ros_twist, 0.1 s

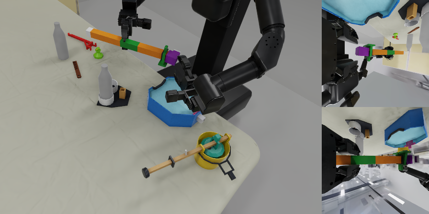R 402 -125 236, 64 77 -9, 8 5 100, 33. L 291 126 236, -34 -94 6, 7 4 100, 66. Camera 989 687 865, -52 -46 -72, -75 65 13

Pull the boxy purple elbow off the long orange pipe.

right_twist: {linear: {x: 0.000, y: 0.000, z: 0.000}, angular: {x: 0.00, y: 0.00, z: 0.00}}
right_gripper: {position: 0.000}
left_twist: {linear: {x: -0.018, y: -0.075, z: -0.001}, angular: {x: -0.16, y: -0.01, z: -0.06}}
left_gripper: {position: 0.066}
